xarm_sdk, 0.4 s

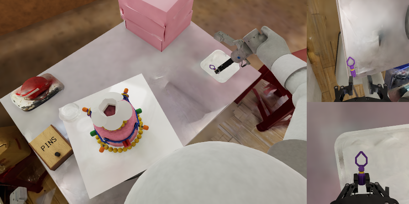R 465 -520 20, 24 20 -95, 18 -97 -15, 15. L 180 322 103, 7 -32 -94, 20 -92 33, 29. Camera 108 37 897, 37 -19 -91, -47 -89 0
right.set_servo_cartesian([464.9, -520.0, 20.3, -170.8, -15.4, 8.2])
right.set_gripper_position(175)
left.set_servo_cartesian([179.8, 322.3, 102.7, 160.8, -0.1, 12.4])
left.set_gripper_position(347)

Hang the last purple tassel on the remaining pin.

right.set_servo_cartesian([464.9, -519.8, 20.6, -170.8, -15.4, 8.3])
right.set_gripper_position(28)
left.set_servo_cartesian([150.8, 322.1, 69.7, 166.0, 6.2, 16.9])
left.set_gripper_position(342)
